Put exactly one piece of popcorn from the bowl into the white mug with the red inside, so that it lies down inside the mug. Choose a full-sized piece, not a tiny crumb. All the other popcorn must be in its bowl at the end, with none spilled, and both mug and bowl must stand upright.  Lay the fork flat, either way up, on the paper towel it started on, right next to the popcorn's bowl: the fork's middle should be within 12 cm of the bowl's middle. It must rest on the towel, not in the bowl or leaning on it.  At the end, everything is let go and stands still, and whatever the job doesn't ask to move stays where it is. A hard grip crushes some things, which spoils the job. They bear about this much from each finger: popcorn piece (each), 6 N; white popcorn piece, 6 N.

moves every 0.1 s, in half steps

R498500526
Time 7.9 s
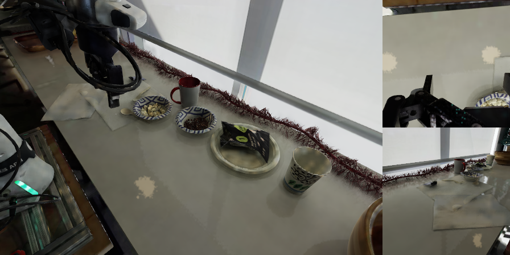C542 R452566344486599497437494577088e355468300

R496502550500500498500
R492502581502498496500
R494502599
R494504597502500494500
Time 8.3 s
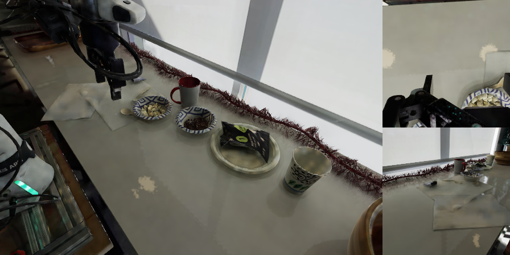C542 R450566354488599497435494576088e357468300

R496504597
R498502598502502496500
R498500604502502496500
R501496608502502496500
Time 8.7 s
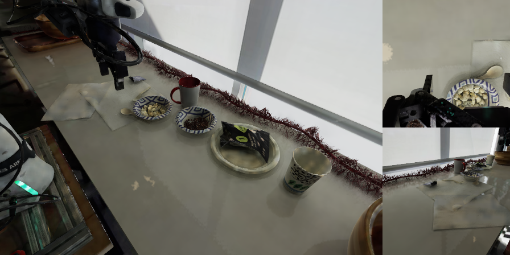C542 R449567365490599498434495575088e360466302

R501496612502502496500
R501496612502502496500
R501498612
R499498614502502496500
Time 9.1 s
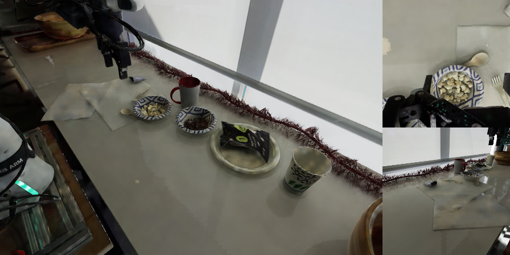C542 R447567381494600498433497574088e366463306

R499498614
R499498616502502496500
R499500616
R497500617502502496500
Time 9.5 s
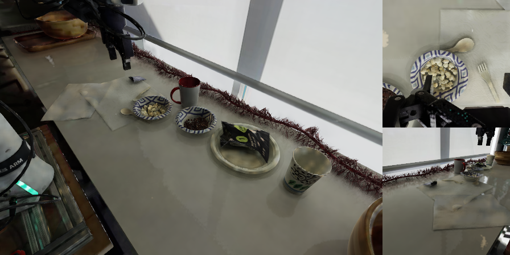C542 R446568396497600499433499574088e372461313

R497500613
R498500604
R499500592502502500500
R500498580
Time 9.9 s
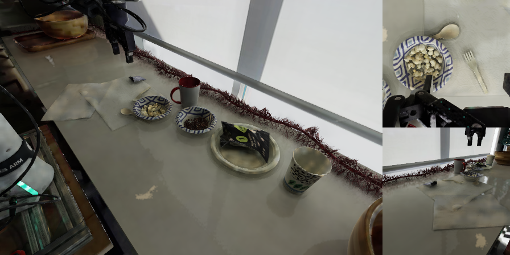C542 R445568409499600499432500573088e377459320

R501498560
R500498552502502500500
R500496546
R499496544
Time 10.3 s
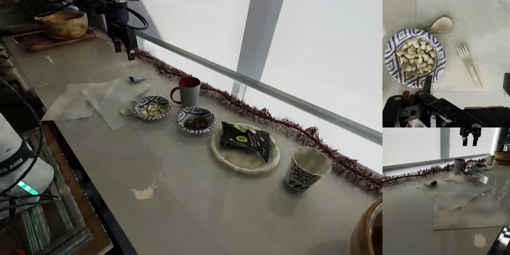C542 R445568414499600499432500573088e380459323

R499496542
R501496540502504498500
R501496540
R501496538
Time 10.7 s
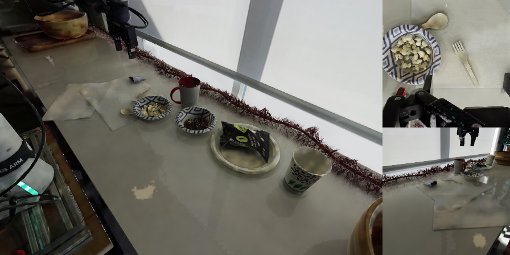C542 R445568417499600499432500573088e381459325

R501496534
R502496528
R504498522
R503498518
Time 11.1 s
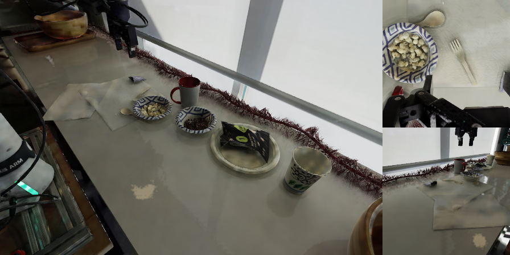C542 R444568419499600499432500573088e382459326

R503496518
R503496516
R503496516
R503496516
R503496516
R503496516
R503496514
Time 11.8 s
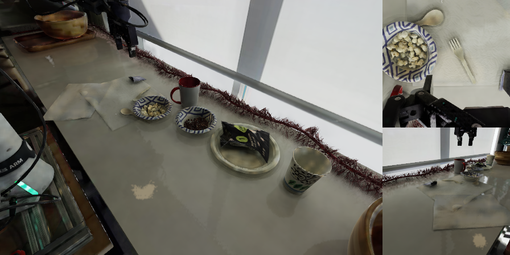C542 R445568420499600500432500574088e383459327

R503498510
R502498506
hold
hold
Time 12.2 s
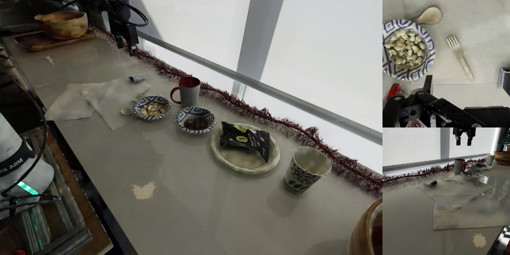C542 R445568422499600500433500574088e383459327

hold
hold
R500500496
R500500496
R500500496
R500500496
R500500496
R500500496
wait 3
R502526506500490500460
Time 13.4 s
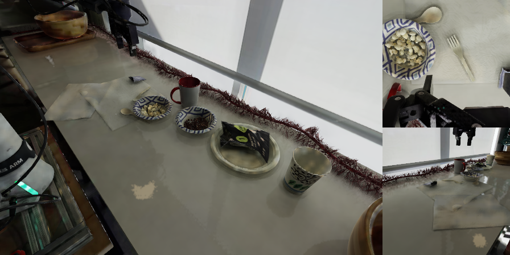C542 R445568422500600500433500574086e384459328

R505550518500480500460
R508576527500470500460
R511596533500462502460
R513598533500462502466
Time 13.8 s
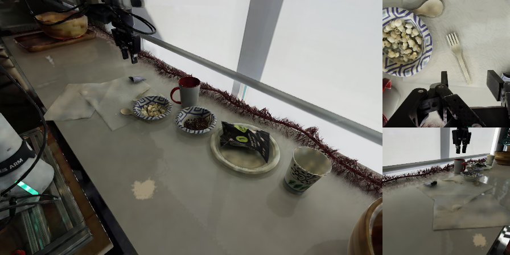C542 R446577425501600499424501565048e388460333

R515598535500462502476
R517596537502460502487
R517592539502460502500
R517590539502462502500
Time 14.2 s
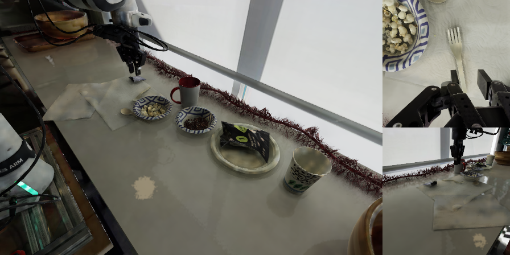C542 R447591429500600499414501551030e396462342

R517582537500466502500
R517574535500472502500
R517562533502476502500
R514542525502482500500
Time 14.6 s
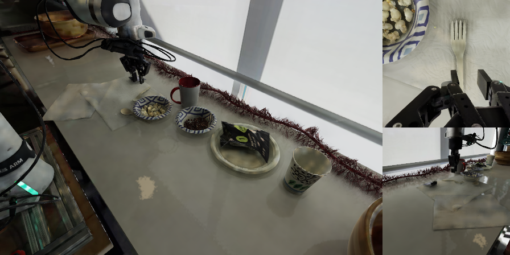C542 R448602433500600499408500540030e402465350

R514532519502488500500
R511526515502492500500
R511524515502494500500
R511524513
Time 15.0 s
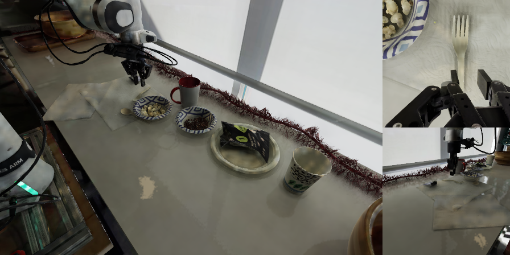C542 R448606434500600499407500538030e405467353

R511524511
R511524511
R511524511
R513522509
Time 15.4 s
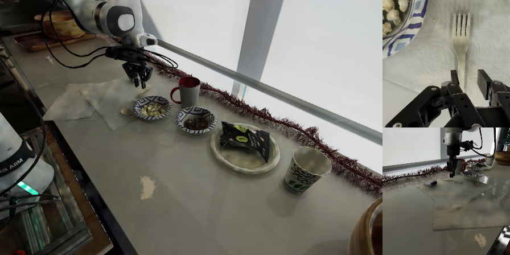C542 R448609435500600499407500537030e406468355

R513516509
R513510507
R513504507
R512502505
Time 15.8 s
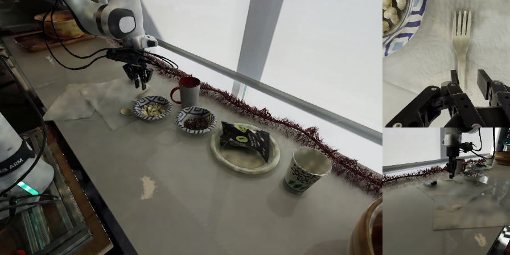C542 R448610435500600499407500537030e407469356

R512502505
R510502503
R510502503
R510502503
R510502503
R510502503
R510502503
R510504501
R506504502
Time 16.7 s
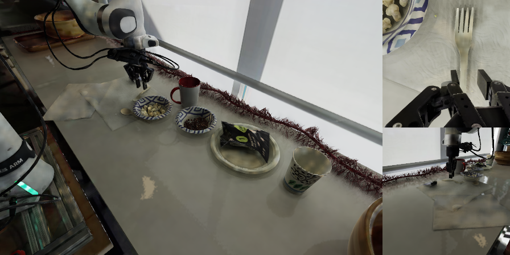C542 R449610436500600500407500537030e407469356

R504502500
hold
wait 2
R500510500
R498518502
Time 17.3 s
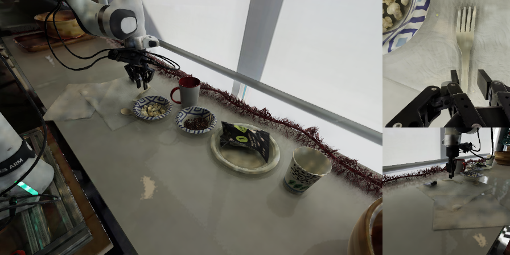C542 R450611436500600500407500536030e408469356

R498524502
R498520500
R500520500
R500518502
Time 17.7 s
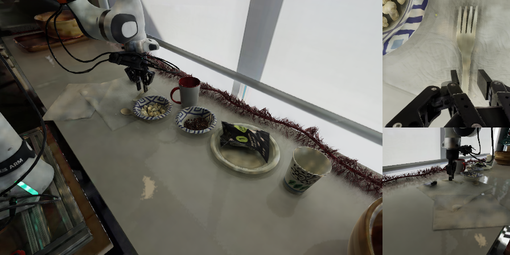C542 R449614436500600500407500536030e409470358

R500518502
R500518504
R500516502
R500510502
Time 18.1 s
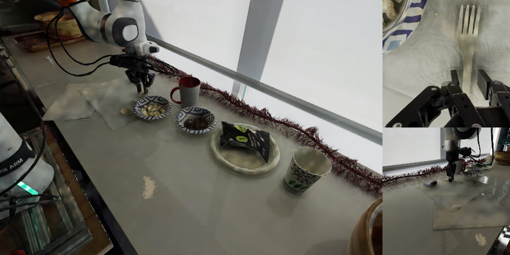C542 R449616436500600500406500535030e410471359

R500506502
hold
hold
R500498502500502500470
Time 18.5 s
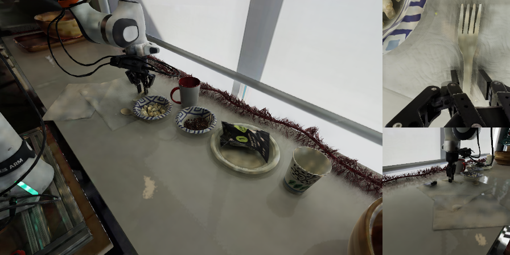C542 R449617436500600500406500535030e410472360

R500500500500502500470
R500500500500502500474
R500500500500502500484
R500500500500502500491
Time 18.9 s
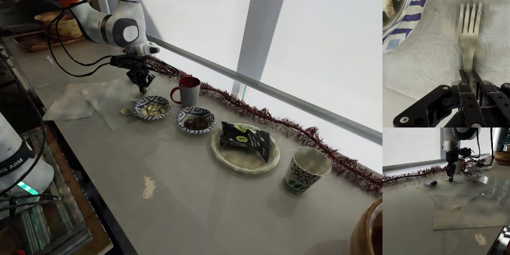C542 R449617437500600500406500535009e410472360

R498500500500502500491
R498500500500502500491
hold
hold
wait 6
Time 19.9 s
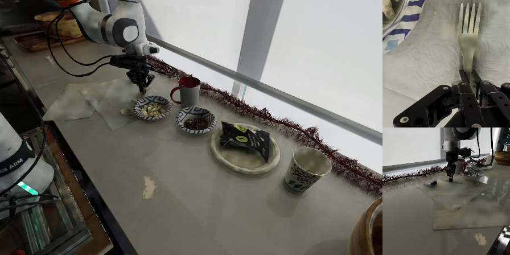C542 R449617437500600500407500536009e410472360

hold
R502484496
R501468492
R505464482500514500491
R504462472500528500491
R505468458498540502491
R500476446498544504491
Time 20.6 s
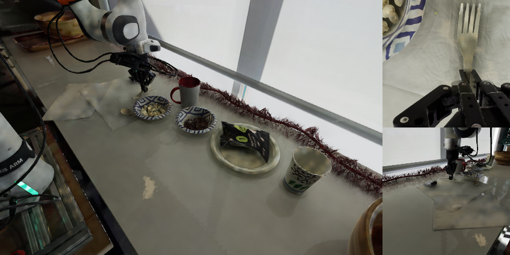C542 R452614436502600501412501548009e409471358

R495480438498546504491
R493482436498548504491
R491484439498550504491
R492486444500548504491
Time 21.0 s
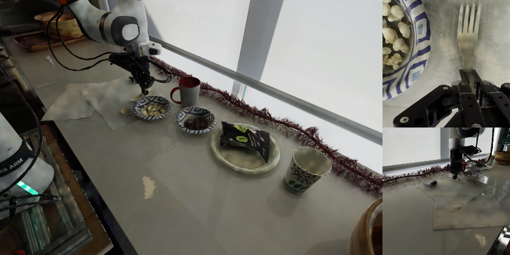C542 R453614430501600499424501565009e408469356

R489486457500536504491
R487492465502526502491
R486498471502518502491
R486502475502514502491
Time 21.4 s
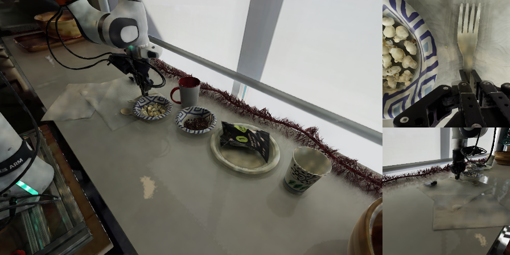C542 R454614426501600499435501576009e408468354

R486504479502510502491
R489506483502508502491
R489510487
R489510489
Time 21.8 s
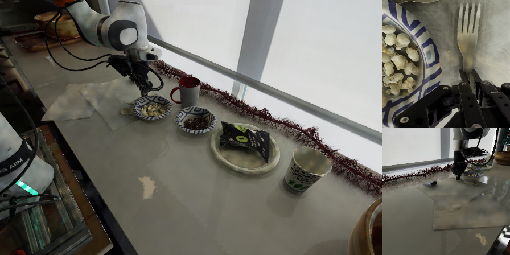C542 R454616424501600499437501578009e408468354

R489508491
R489506491
R491502493
R491502493
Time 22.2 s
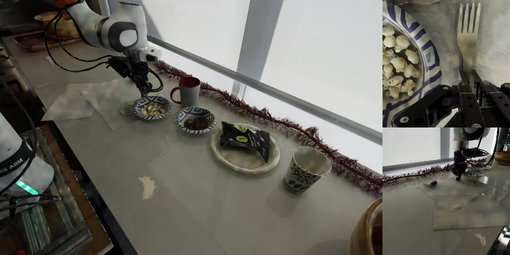C542 R453616424501600499438501578009e408469355

R491500493
R491500493
R491500493
R491500493
R491500493
R491500493
R494498494
R494498494
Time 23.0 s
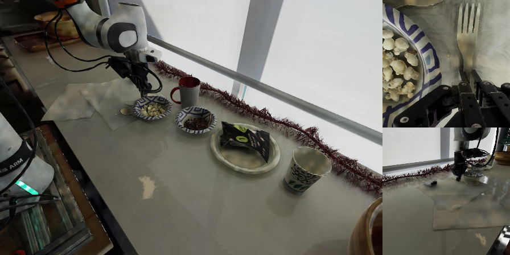C542 R453617424500600500439501579009e408469355

R494498494
R494498494
R494498494500498502514
R494498494500496502513
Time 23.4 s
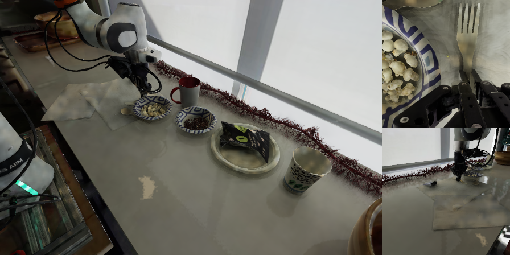C542 R453617424500600500439500579014e408469355

R496498494500496500513
R500496496
R502494500
R504492502
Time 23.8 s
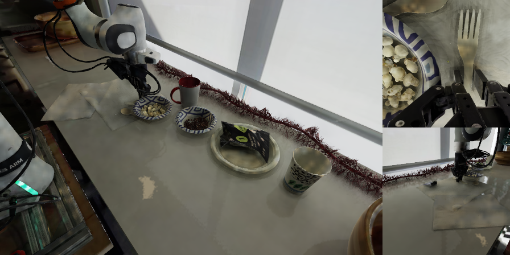C542 R452618423500600500439500579022e408468355

R506492502
R506492502
R506492502
R506492502
R506492502
R506466502
R504442500
R511418485500502500500
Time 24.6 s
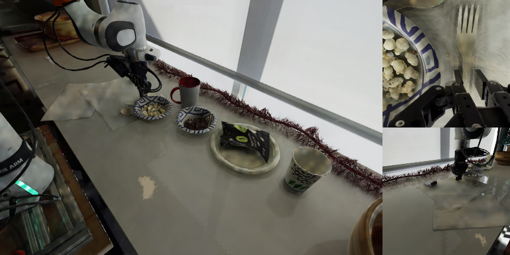C542 R453614424501600501438500579022e406467353

R513404467498506502500
R523424440498512502493
R534452417498518502493
R537478405496520504495
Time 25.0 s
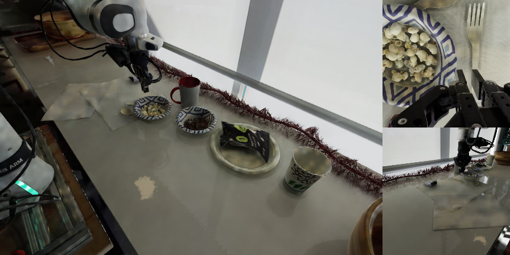C542 R457603418502600502443500582015e401463345

R536498403496522504500
R531504415496520504500
R527504430498516504500
R522502444498514502500
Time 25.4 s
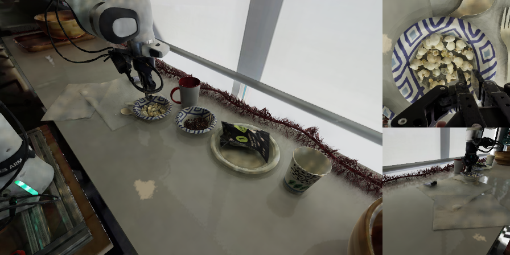C542 R463604406501600500451500587015e401462340

R513500465500508502500
R512500471500508500500
R510500475500506500500
R512502477500506500500
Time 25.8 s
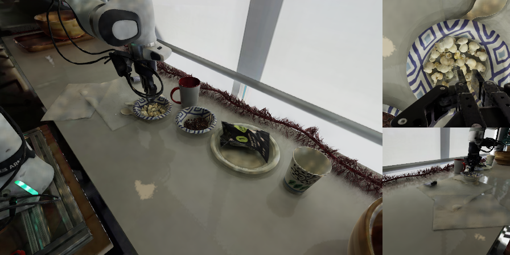C542 R465604401500600500455500589015e401462339

R514502477500506500500
R514502479500506500500
R514500479500506500500
R514500479
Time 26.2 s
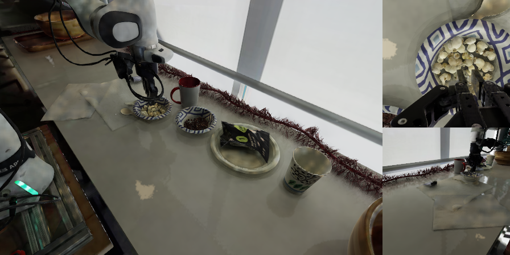C542 R466605398500600500457500590015e401462339

R511500483
R509500487
R505500492
R504498494
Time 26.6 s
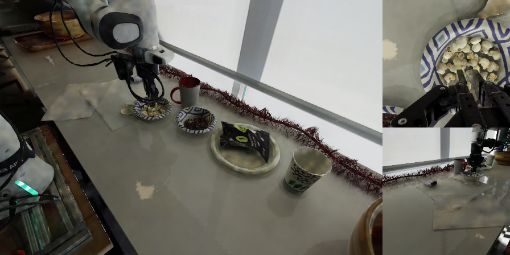C542 R467605397500600500458500591015e401462338

R504498496
R504498496
R506498496
R506498496
R506498496
R506498496
R506498496
R504498496
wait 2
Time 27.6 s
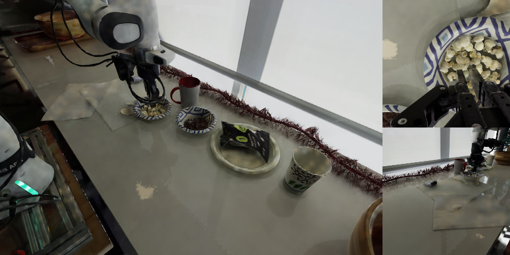C542 R468605396500600500458500591015e401462338

hold
hold
hold
hold
hold
